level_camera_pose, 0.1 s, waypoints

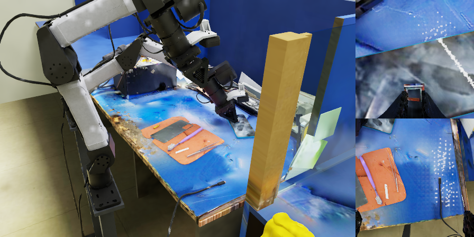R 44 298 743, 45 87 19, 39 0 -92, 94. L 219 583 1018, 59 81 -8, -12 -1 -99, 16. Camera 606, 0 50 87, 100 0 0
R511575436545587519539500408094 L555646505559581492488499401016

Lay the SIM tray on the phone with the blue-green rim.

R511574436 L556644505560580492488499401000
